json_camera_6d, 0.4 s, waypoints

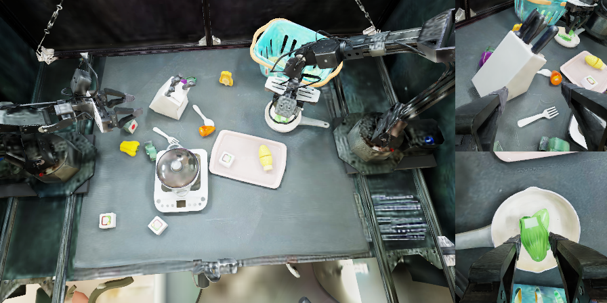R 178 -127 857, -5 52 85, -93 -34 15, 32. L -259 -131 765, 84 -27 46, 52 63 -58, 62. Camera 808, -1 -36 -93
{"right": {"position": [0.178, -0.127, 0.857], "rotation": [-0.365, 0.786, -0.499, -0.930, -0.338, 0.148], "gripper": 0.032}, "left": {"position": [-0.259, -0.131, 0.765], "rotation": [0.132, -0.730, -0.671, 0.523, 0.626, -0.578], "gripper": 0.062}}

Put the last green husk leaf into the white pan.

{"right": {"position": [0.182, -0.120, 0.872], "rotation": [-0.365, 0.788, -0.495, -0.930, -0.331, 0.159], "gripper": 0.008}, "left": {"position": [-0.259, -0.131, 0.765], "rotation": [0.132, -0.730, -0.671, 0.523, 0.626, -0.578], "gripper": 0.062}}
